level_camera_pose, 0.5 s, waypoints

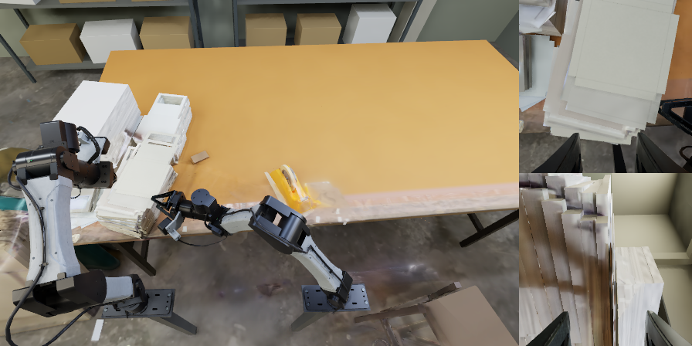R -315 804 429, -98 5 22, -4 -100 3, 48. L -408 636 416, -4 89 46, 100 2 5, 36. Camera 947, 2 82 57, 100 -3 0
R421701357402505522496400503048 L398659354496589546600502505036

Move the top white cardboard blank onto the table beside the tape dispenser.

R420699357402503521497400502048
